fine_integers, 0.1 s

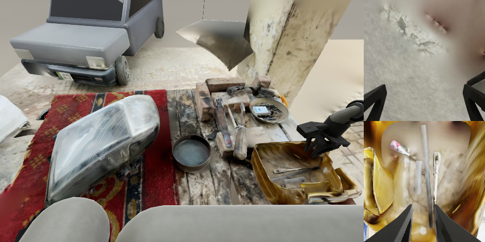R 407 -376 145, -18 23 -96, 98 16 -15, 25. L -1 541 -101, -21 33 -92, 59 -70 -39, 89. Base. Camera 63 58 661, 69 1 -72, 0 -100 -1
40720,-37639,14492,-18613,-21529,-810,2517,-107,54121,-10131,-25826,-9255,1273,8922,0,0,0

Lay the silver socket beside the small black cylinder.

39100,-39604,10262,-18386,-21440,1,2580,-104,54121,-10134,-25832,-9256,1269,8922,0,0,-6
